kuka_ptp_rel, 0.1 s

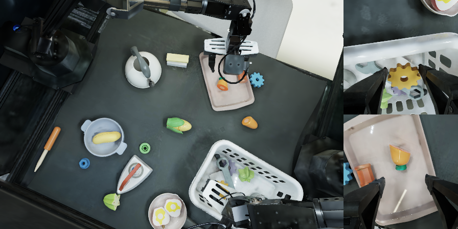R joints 25 43 -30 -21 78 102, -172 48 62, 32 14 -94, 32 -95 -3, 57. L joints 34 4 29 1 49 -47, 196 171 81, 8 -12 -99, -18 -98 10, 46. Camera 151 0 756, -17 -7 -98, -40 92 1

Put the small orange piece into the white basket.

R: PTP_REL {A1 0.00, A2 -0.04, A3 0.06, A4 0.00, A5 -0.02, A6 0.00}
R: GRIP(56.2)
L: PTP_REL {A1 -0.56, A2 0.26, A3 0.94, A4 0.17, A5 -1.56, A6 0.67}
L: GRIP(0.8)
